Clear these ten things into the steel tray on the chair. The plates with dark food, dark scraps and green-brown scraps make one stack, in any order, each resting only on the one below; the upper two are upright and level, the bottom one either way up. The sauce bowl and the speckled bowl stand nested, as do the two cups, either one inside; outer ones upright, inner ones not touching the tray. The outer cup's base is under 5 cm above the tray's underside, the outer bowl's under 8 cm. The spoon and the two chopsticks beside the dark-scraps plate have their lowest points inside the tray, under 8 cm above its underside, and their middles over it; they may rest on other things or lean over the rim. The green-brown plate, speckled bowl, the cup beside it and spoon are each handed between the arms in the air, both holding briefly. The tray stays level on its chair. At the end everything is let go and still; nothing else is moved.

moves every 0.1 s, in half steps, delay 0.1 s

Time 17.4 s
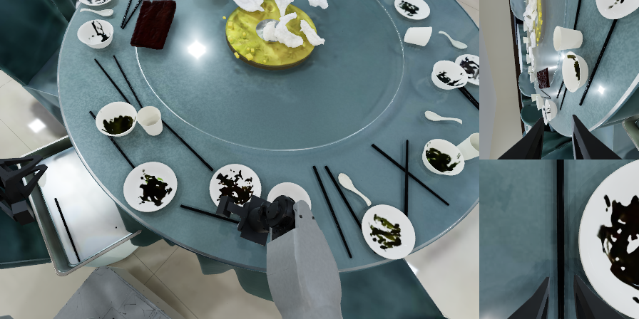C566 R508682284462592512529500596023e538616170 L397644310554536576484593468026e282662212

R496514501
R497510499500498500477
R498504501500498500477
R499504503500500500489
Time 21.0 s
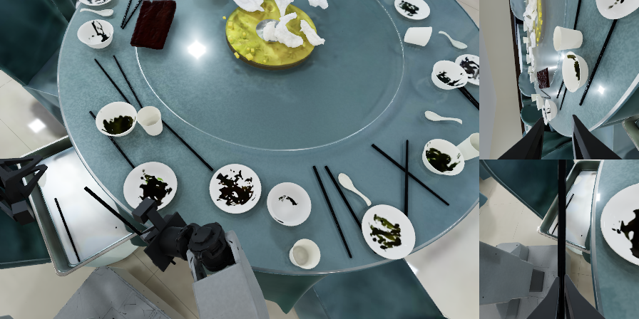C566 R445665271422559518546537580005e528637161 L397644310554536576484593468026e282662212

R339566482489508537495
R337572488487508533495
R336576491486508529495
R347582496485508520495e423578529
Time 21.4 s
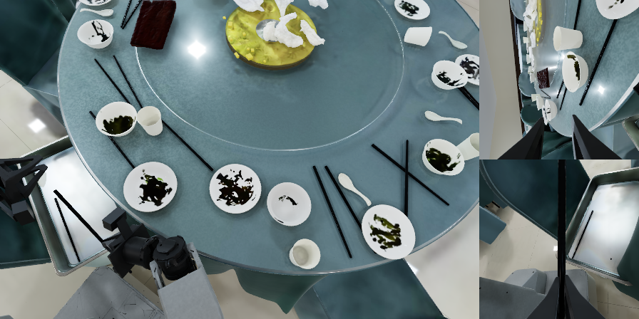C566 R418678269413545520543552574005e515653162 L397644310554536576484593468026e282662212

R360580501485508513495e428564533
R386576518487506502495
R403574532489508495495
R399580526487506492495
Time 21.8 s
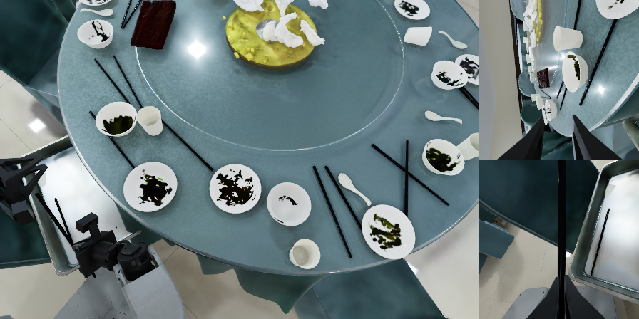C566 R396695272413545521547560565005e500666168 L397644310554536576484593468026e282662212

R400586520483504490495
R408584522483504485495e431532562
R422582532485504479495e438522572
R433576536487502477495
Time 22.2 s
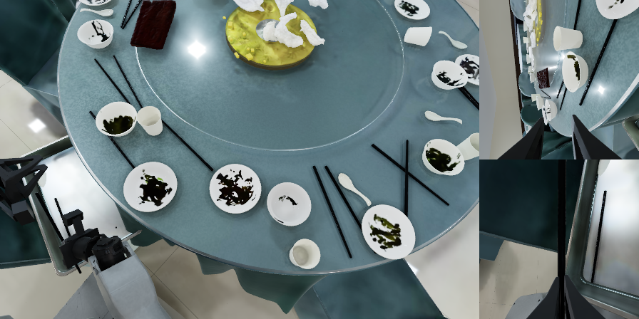C566 R378715274420558516556562555005e485674178 L397644310554536576484593468026e282662212

R438570547488504479495
R433574536486502480495e431512572
R430576529485502481495e435504574
R437580524486500480495
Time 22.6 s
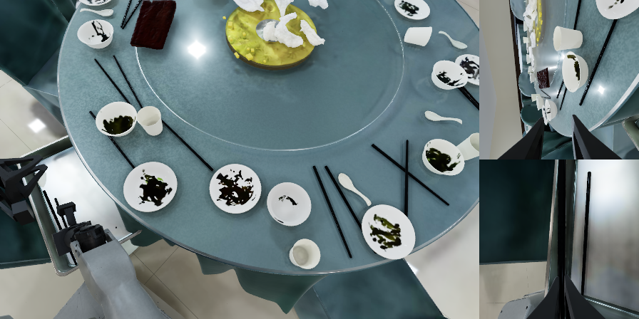C566 R367732280430571511566558547005e472677190 L397644310554536576484593468026e282662212

R448576538492504481495
R463580528495502489495
R474586511e471488549
R486576500e490486541
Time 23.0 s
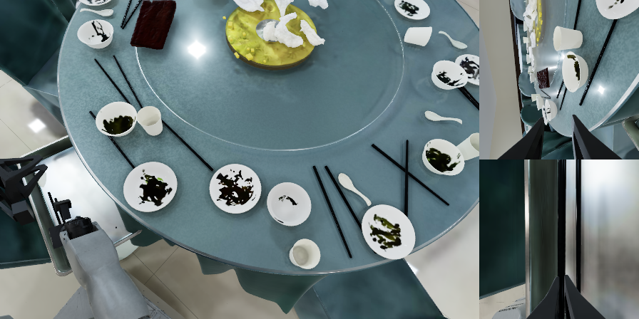C566 R358748284435576509571555544005e461677199 L397644310554536576484593468026e282662212

R508562509
R513536525
R505528514
R491508504
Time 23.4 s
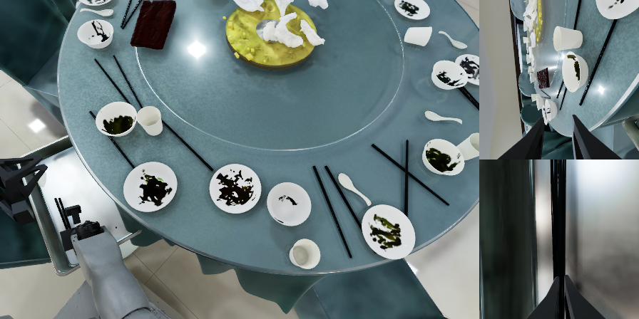C566 R362760285438578509573554542005e460676203 L397644310554536576484593468026e282662212

R487498502
R491496504
R494498502
R494496502
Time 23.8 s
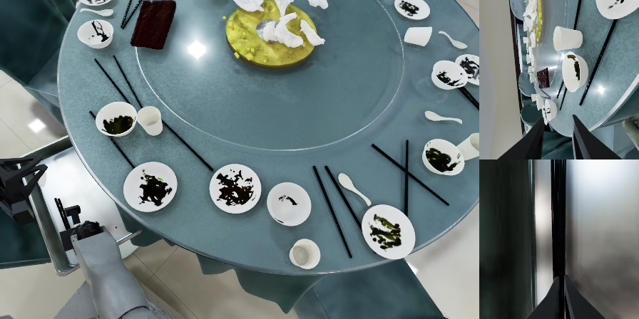C566 R361760285437577508572554543005e459676204 L397644310554536576484593468026e282662212

R494498502
R497498502
R497498502
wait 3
R500500500499500498514
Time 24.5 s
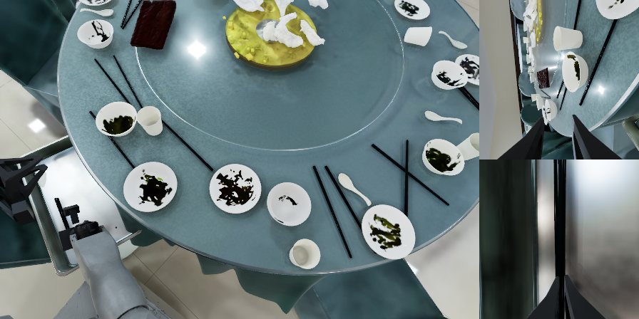C566 R360759285437577509572554543005e459676204 L397644310554536576484593468026e282662212

R500500500499500498512
R499500498500500500510
hold
hold
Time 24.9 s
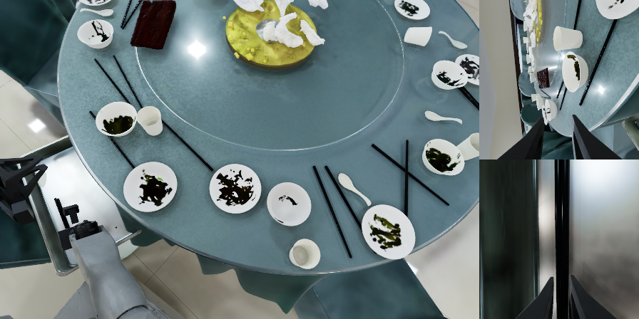C566 R360759286437577509572554543015e459676204 L397644310554536576484593468026e282662212

hold
R507484500
R513466498
R515436497
